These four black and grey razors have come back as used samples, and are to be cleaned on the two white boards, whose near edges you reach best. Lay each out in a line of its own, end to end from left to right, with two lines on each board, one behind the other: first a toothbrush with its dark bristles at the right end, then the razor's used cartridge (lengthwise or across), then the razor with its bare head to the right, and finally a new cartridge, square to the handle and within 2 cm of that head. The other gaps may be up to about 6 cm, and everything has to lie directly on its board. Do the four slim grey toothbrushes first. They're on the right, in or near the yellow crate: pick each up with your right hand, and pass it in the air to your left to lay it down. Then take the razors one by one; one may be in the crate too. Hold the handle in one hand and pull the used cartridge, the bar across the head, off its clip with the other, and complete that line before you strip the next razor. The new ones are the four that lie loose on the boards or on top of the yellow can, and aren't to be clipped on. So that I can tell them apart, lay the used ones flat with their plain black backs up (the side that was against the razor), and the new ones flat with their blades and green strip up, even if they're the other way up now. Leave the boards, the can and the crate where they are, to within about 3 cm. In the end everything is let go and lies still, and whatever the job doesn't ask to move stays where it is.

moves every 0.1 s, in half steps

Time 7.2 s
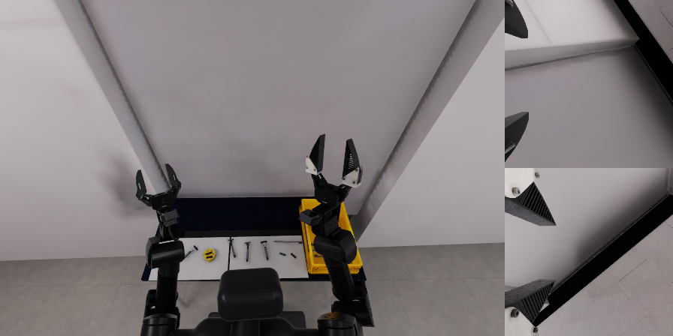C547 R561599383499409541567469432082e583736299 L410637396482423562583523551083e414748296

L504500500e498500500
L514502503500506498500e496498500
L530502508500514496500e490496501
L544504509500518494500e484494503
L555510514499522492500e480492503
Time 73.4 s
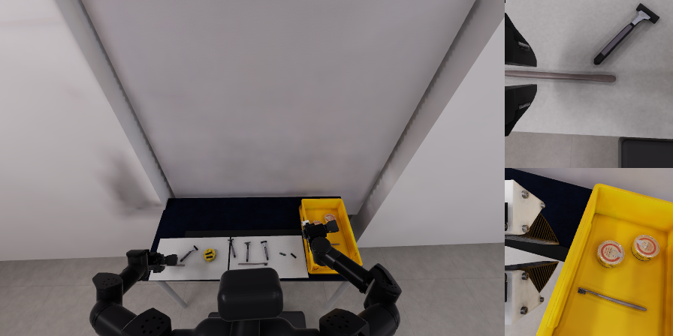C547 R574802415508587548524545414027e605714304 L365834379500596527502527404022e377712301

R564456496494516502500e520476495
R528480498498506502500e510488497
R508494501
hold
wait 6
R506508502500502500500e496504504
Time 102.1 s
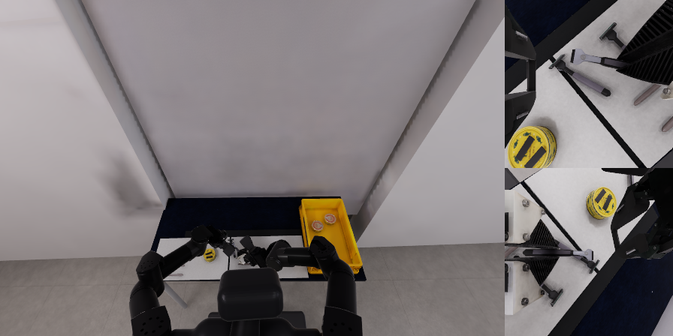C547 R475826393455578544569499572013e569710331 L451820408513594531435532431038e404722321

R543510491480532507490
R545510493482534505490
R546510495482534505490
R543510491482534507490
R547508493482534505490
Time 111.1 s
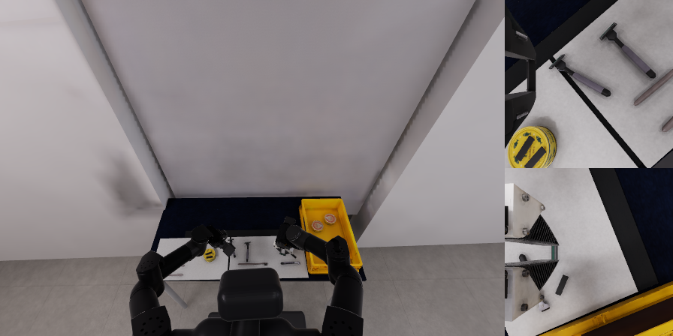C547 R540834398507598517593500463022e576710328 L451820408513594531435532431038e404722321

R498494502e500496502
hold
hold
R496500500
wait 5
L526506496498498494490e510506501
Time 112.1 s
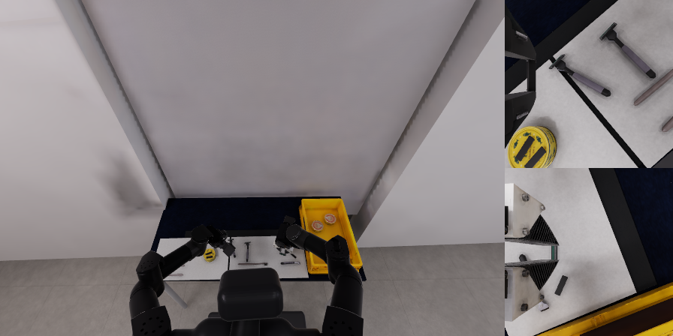C547 R540833399507598517593499464022e575710328 L452820408513594531435532431038e405723321

L593524486496490476490e536526502
L672546467489478453490e568548498
L722560444482466441490e597564490
L731562428474456438490e612568477
L718560416470450442490e616562467
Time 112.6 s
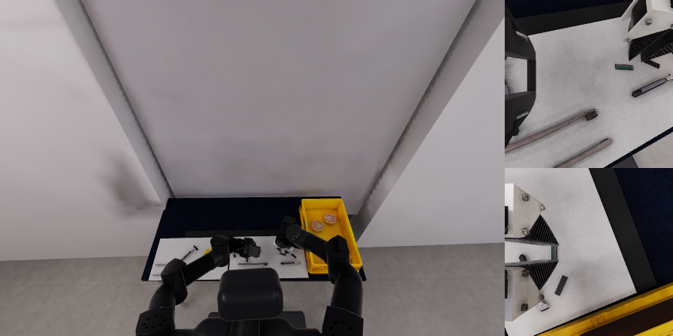C547 R540833399507598517593499464022e575710328 L503831397548583528477542412038e425734319

L682554411467450454490e607550461
L635546418470460468490e586536463
L578530445479474483490e554520473
L521518477490490495490e521508489
L496508498
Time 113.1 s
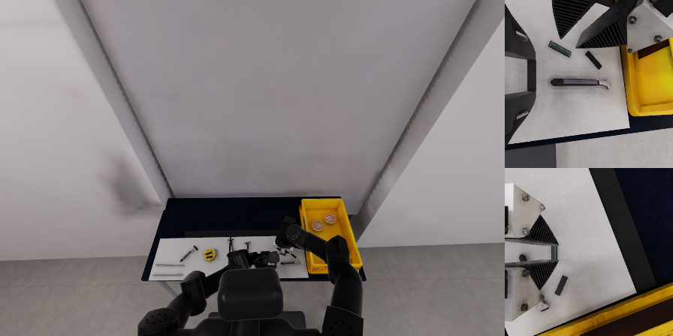C547 R540833399507598517593499464022e575710328 L528838383558577527508527404038e441742313

L496504502
hold
hold
hold
hold
L500508500500500498490
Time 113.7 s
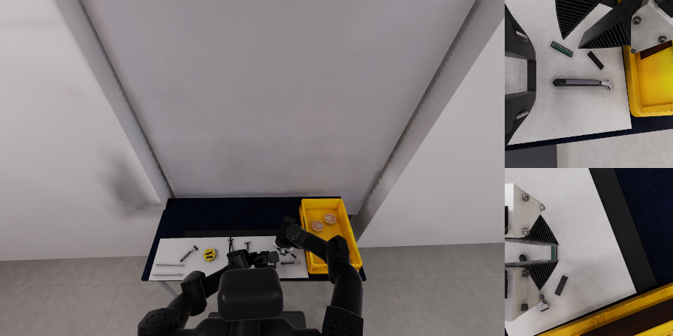C547 R540833399507598517593499464022e575710328 L527838383558577527508527404038e441742313

L500518500500500494490
L496528500500500494490
L490532497500500496490
L492522497498500500514
L492512497498500502512
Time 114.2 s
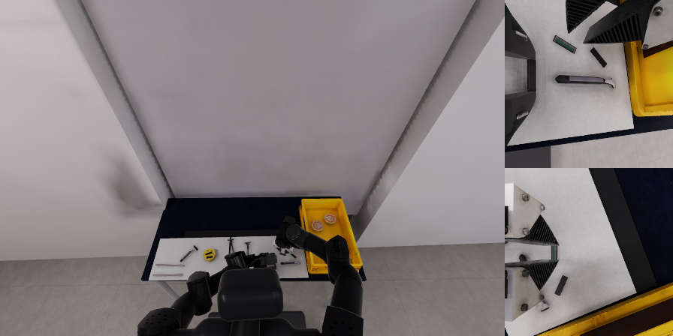C547 R540833399507598517593499464022e575710328 L527843383562574526509527404041e447741313

L496502502502502502509
hold
hold
hold
hold
L475472488
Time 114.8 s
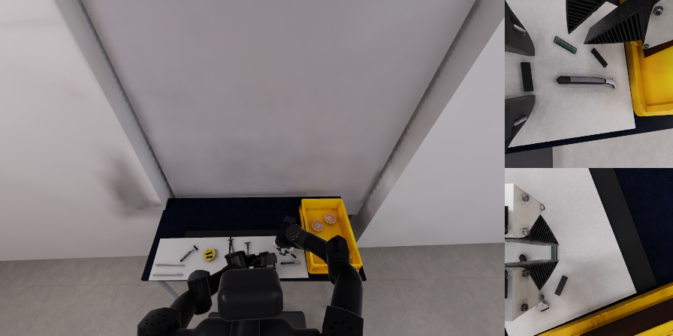C547 R540833399507598517593499464022e575710328 L526842383562574527509527404048e445740314

L451442479
L469452480e404502494
L511472489
L516492493
hold
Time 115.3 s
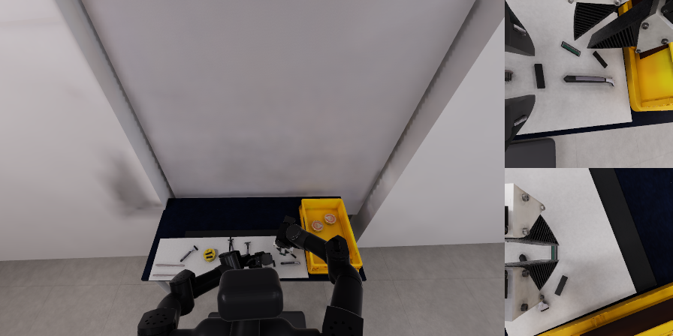C547 R540833399507598517593499464022e575710328 L521836380562574527509527404048e430741313

hold
hold
R500512502500500500539
R502526504500500500539
R502532500500500500530
R500532498498498500515
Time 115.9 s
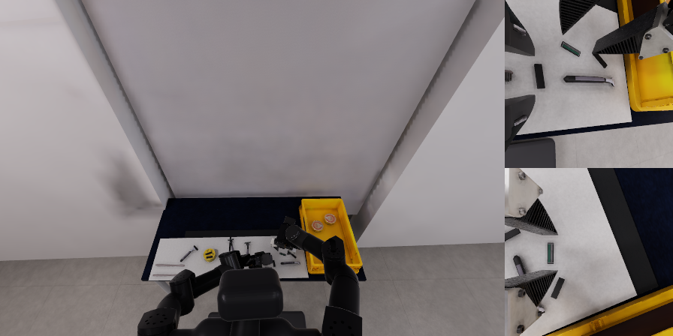C547 R540837400506598517593500464056e572712329 L521836380562574527509527404048e430741313

R500530500498498500506
R502528504
R500528502
R500528500
R500518498500500498460
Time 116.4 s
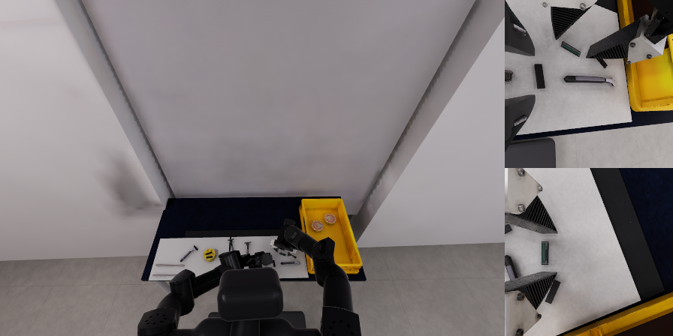C547 R540844401506598516593500464058e564715329 L521836380562574527509527404048e430741313

R500506496500500498460
R500502498500500500460
R498502498500500500463
R502502498500500500464
R502502498500500500464
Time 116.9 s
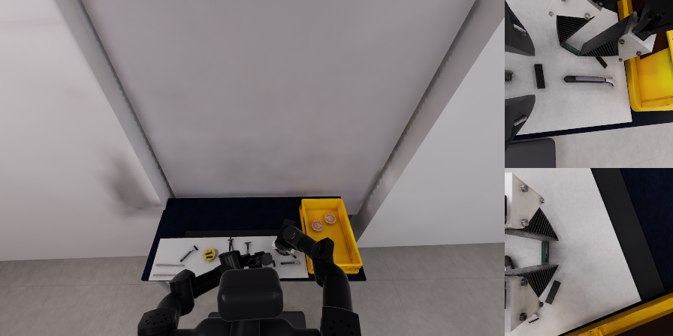C547 R540844401507598517593500464037e563715329 L521836380562574527509527404048e430741313

R500502496500500500464
R500494498
R502486498
R504464502
R505444508
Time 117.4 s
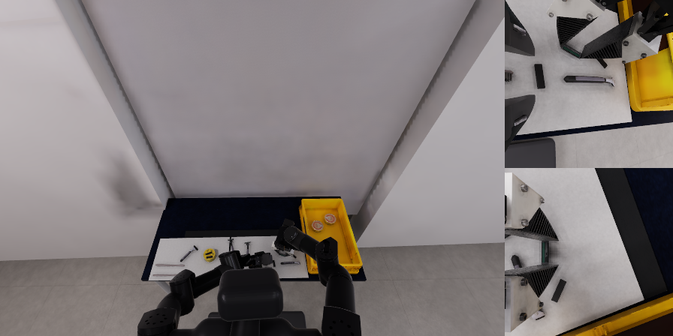C547 R539841399507599516594499465037e568714329 L521836380562574527509527404048e430741313

R505458512
R509482513
R506494506
R504496504
R504496504
R504496504
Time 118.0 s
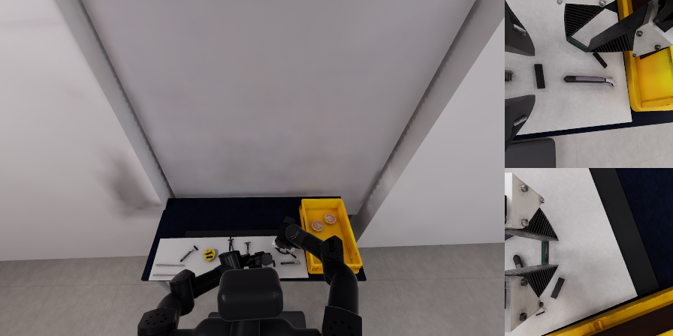C547 R540837400506598516593500464037e571712329 L521836380562574527509527404048e430741313

R502496504
hold
hold
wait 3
R500498504502498500490e500498500
R497494514506492500490e502496502
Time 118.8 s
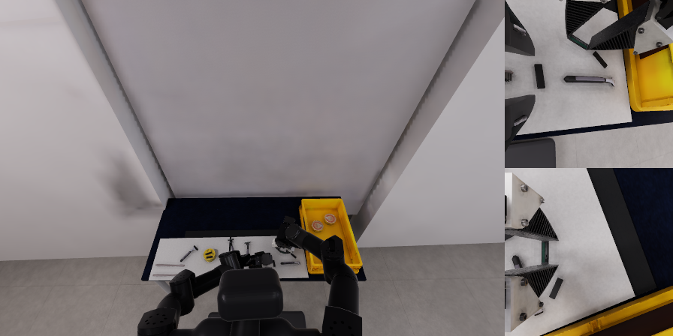C547 R540837400506598517594500465037e572711329 L521836380562574527509527404048e430741313

R496490530510482499490e504492504
R491484542514472497490e504488504
R485476547518466497490e510482507
R475472547520458499490e516478507
R477468545520452497490e518474507
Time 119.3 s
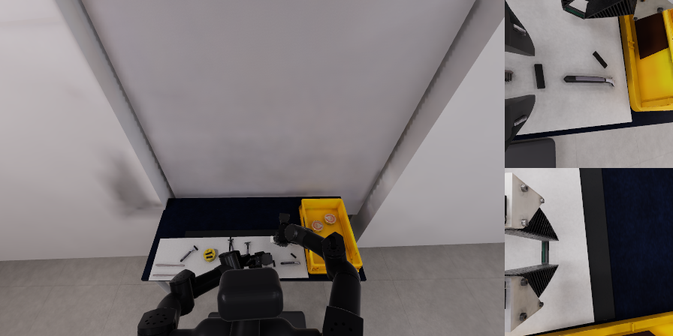C547 R536832411501595532600503491037e573708330 L521836380562574527509527404048e430741313

R478466539518448495490e518472507
R472466526516442495490e518470507
R473470510512440495490e520468505
R482476495509438491490e522466505
R491480481505438488490e520466505
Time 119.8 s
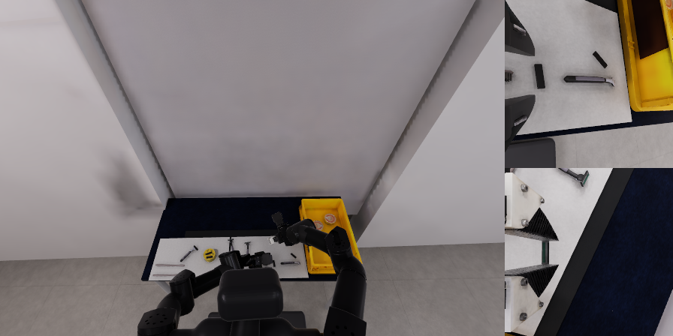C547 R528825415483590540587495548037e578700332 L521836380562574527509527404048e430741313

R502486468501440486490e520466503
R517490461497444484490e520466501
R529494456495448484490e520468501
R537494454493454482490e520470499
R547496455491458481490e518472499
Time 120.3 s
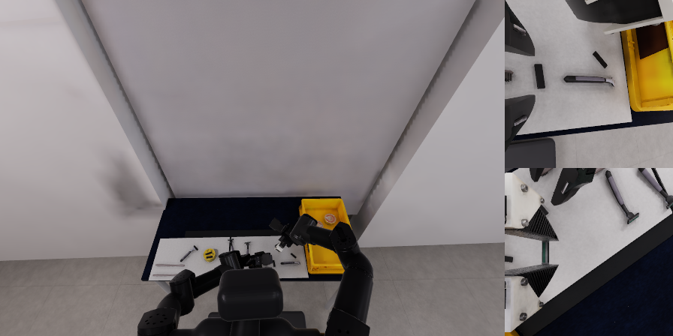C547 R533824404480594527553488584037e583693332 L521836380562574527509527404048e430741313

R547496459491464483490e514474499
R550496465493470484490e514478499
R544494471493476486490e510482499
R535496478495484488490e508488499
R523498487497492492490e504494500
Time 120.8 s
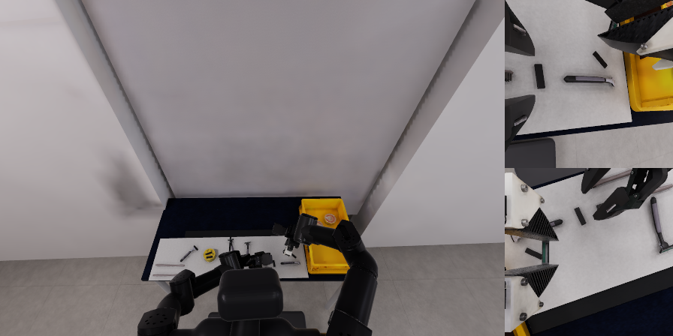C547 R542823397486597518532488594037e585689332 L521836380562574527509527404048e430741313

R510500493e502496500
R506502496
R504502498
R504502498
R504502498
R504502498
hold
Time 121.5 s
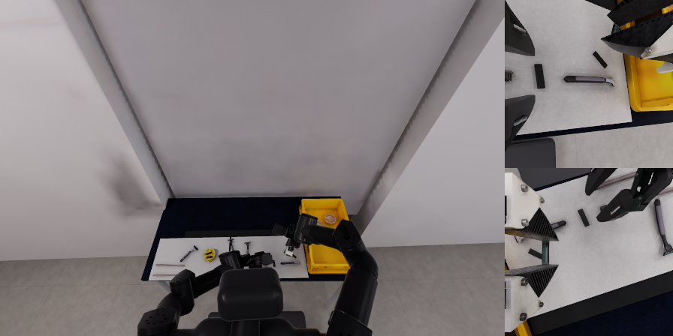C547 R543823396487598516531488595037e585689332 L521836380562574527509527404048e430741313

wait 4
R508510495500496498490e500504500
R529532484495486492490e494516500
R554556469489476483490e484530501
R575574455486470475490e478540501
R582574443482466473490e476542500
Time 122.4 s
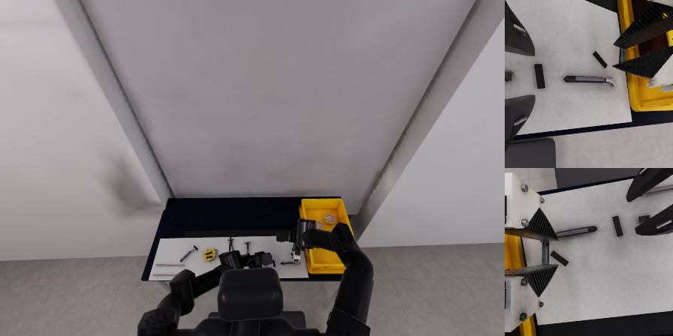C547 R557833390499600508510493599037e583693332 L521836380562574527509527404048e430741313

R572560446482470475490e478538499
R548538463487482483490e484526499
R513518483494492496490e492512499
R498506494
hold
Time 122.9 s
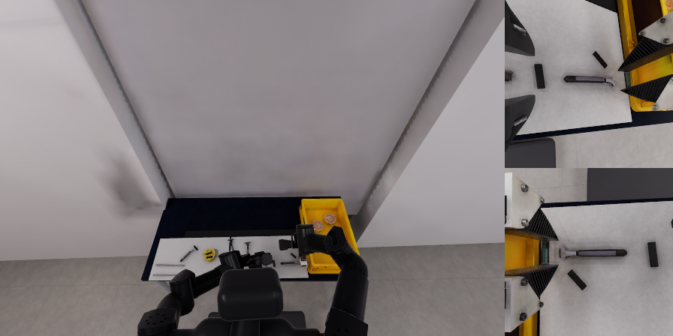C547 R565839384509600501499499600037e580698332 L521836380562574527509527404048e430741313

hold
hold
R498512500
R498522500
R498528498
R496528496
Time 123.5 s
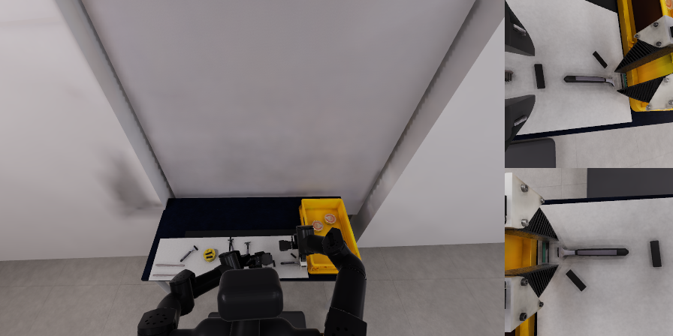C547 R566843384509600501498499600037e578700332 L521836380562574527509527404048e430741313

R496518498500500500514
R496508498500500500513
R496502500500500500510
R496500502500502500506
hold
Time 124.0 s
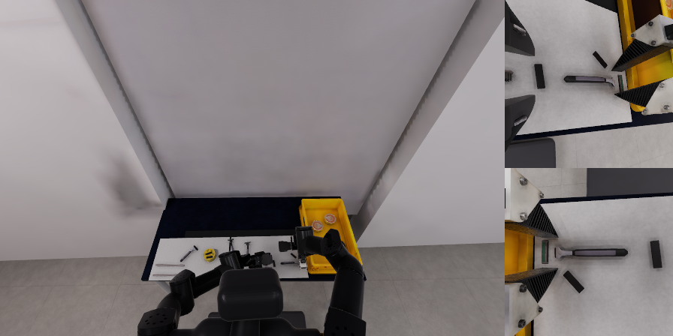C547 R565844384509600501499499600048e577702332 L521836380562574527509527404048e430741313

hold
hold
hold
R498468500
R494434500
R497446508
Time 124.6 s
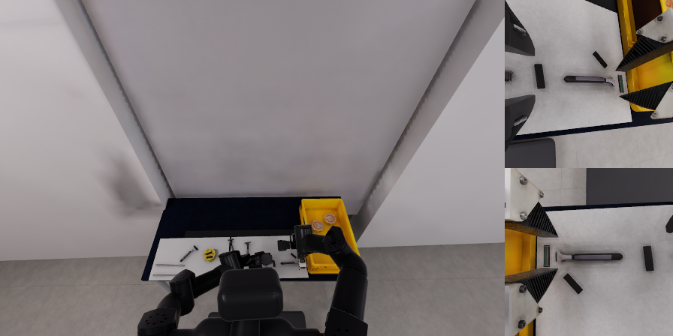C547 R563838383509600500499500600049e579698332 L521836380562574527509527404048e430741313

R505474512
R506496502
R504500498
hold
hold
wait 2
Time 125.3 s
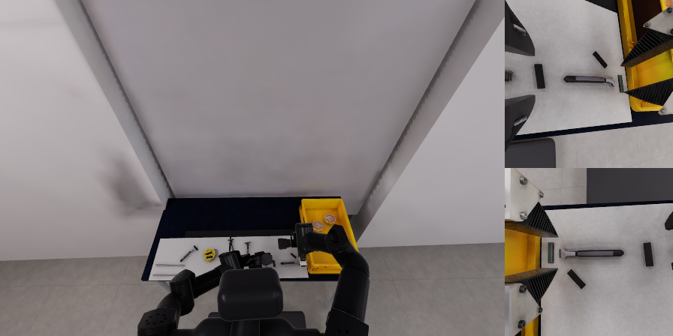C547 R564837384509600500499500600049e580696332 L521836380562574527509527404048e428741313

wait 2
L459506515498494506500e484496503
L354518551489478517500e443482508
L230522585482458529500e395464511
L306508564491470519500e425472507
L288488549487466521500e420464501
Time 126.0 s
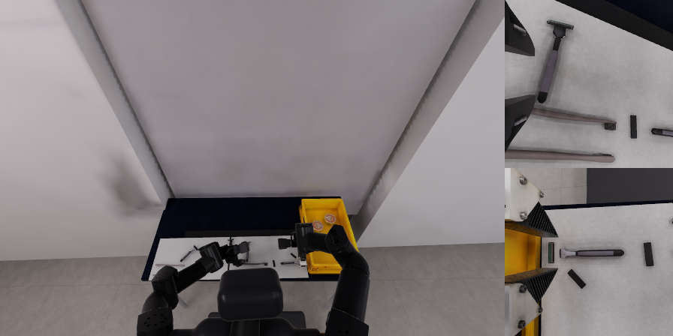C547 R564836384509600500499500600049e580696332 L479840392542586530527519406048e413735314

L236470529477454523500e396448493
L283474538489464519500e420458495
L355464515491474511500e444464492
L398470492490480505500e454472491
L411478506497486508500e466480492
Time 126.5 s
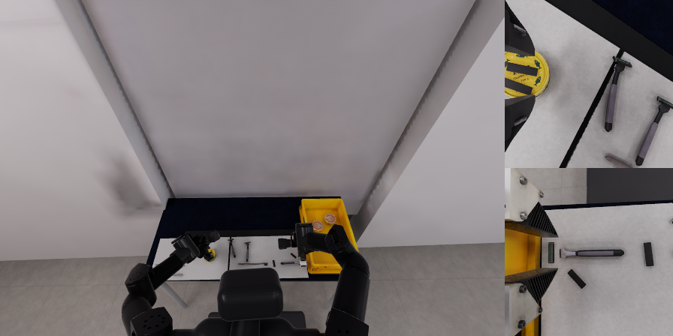C547 R564836384509600500499500600049e580696332 L431833396521594528551514415048e396726312

L492494501
L514500499
hold
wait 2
L448506497496490504500e492496497
L329514485485466509500e474482492
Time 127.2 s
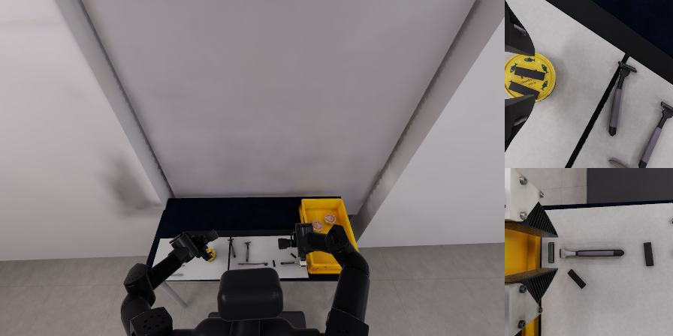C547 R564836384509600500499500600049e580696332 L424834395520594526555512417048e395725312

L233510469481446515500e461472487
L263498471487452515500e465474488
L397494485496478506500e486488495
L488498501
L504498502
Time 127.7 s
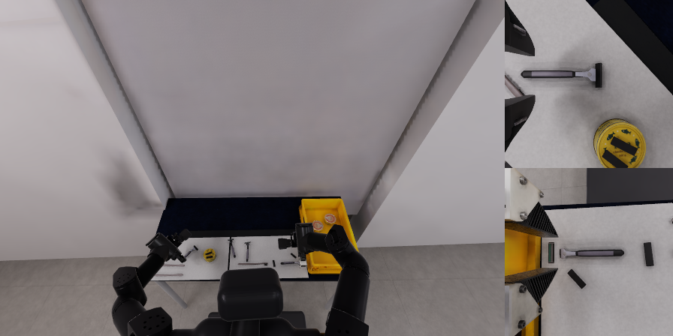C547 R564836384509600500499500600049e580696332 L389834391506597522573511432048e389721310

hold
hold
hold
hold
L497528508500500500477
L497556514500500500477
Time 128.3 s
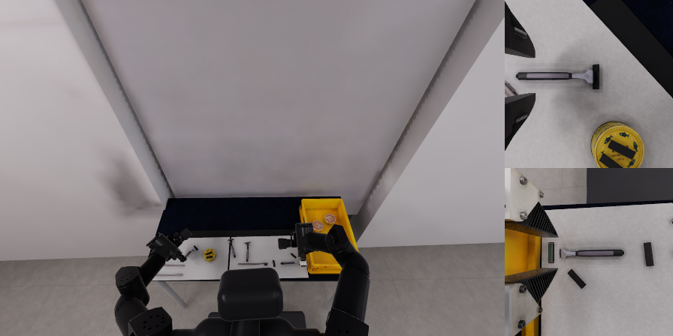C547 R564836384509600500499500600049e580696332 L390837393507597523573511432038e392723311

L499556508498498500482
L492542501498498502492
L488520501500498502472
L492506499500498502474
L494500500500500502483
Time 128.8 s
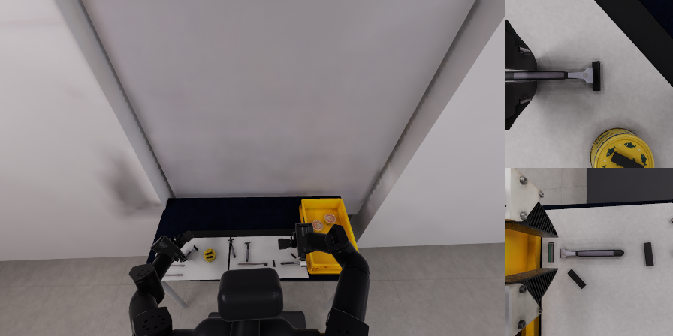C547 R564836384509600500499500600049e580696332 L390844394507597522573510433013e402727316

L498500500500500500488
L498500500500500500488
L498500500500500500488
L500484500
L500468500
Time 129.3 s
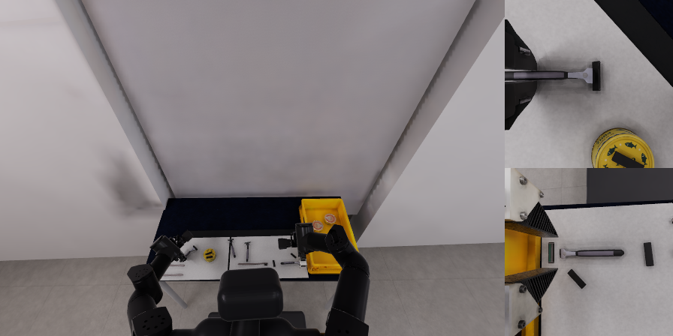C547 R564836384509600500499500600049e580696332 L389843393507597522573510433013e399726315

L502444504
L510428507
L511420509
L512422507
L510452507
